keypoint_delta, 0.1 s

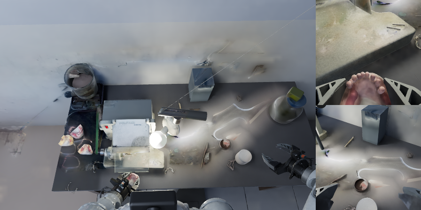R 485 953 239, -42 59 69, 86 1 52, 79. L -129 1185 166, 39 67 64, 85 0 -52, 47. Camera 1251, 0 90 44, 100 0 0

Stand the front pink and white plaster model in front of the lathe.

L512514510462504518542503471
